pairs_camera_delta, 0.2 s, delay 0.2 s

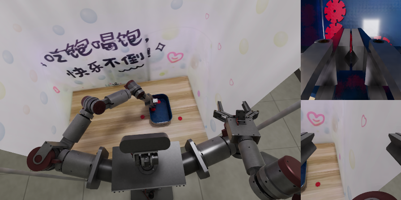R 334 10 676, 17 -59 79, 98 0 -20, 82. L 33 35 1287, 27 20 94, 12 96 -24, 2. Camera 1171, -1 -48 -88

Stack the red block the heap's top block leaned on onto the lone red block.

R: position x=+0 y=+0 z=+0 | L: position x=+4 y=+3 z=-1 rotation rx=+0.0 ry=+0.4 rz=-0.3 grip=+1
